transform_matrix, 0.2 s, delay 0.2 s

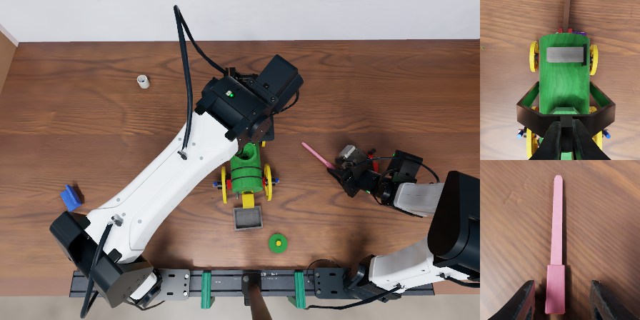R 310 -247 17, 58 55 -60, 70 -72 1, 33. L 322 20 257, 42 1 -91, 7 -100 2, 7. Camera 56 27 794, 34 0 -94, 0 -100 0
right matrix: 0.425 0.698 0.576 0.310 0.426 -0.716 0.553 -0.247 0.798 0.010 -0.602 0.017; gripper: 0.033
left matrix: 0.907 0.065 0.417 0.322 0.066 -0.998 0.013 0.020 0.417 0.016 -0.909 0.257; gripper: 0.007

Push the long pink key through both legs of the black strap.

right matrix: 0.441 0.699 0.563 0.309 0.423 -0.715 0.557 -0.243 0.791 -0.007 -0.611 0.012; gripper: 0.034
left matrix: 0.950 0.059 0.306 0.339 0.058 -0.998 0.011 0.018 0.306 0.007 -0.952 0.213; gripper: 0.000
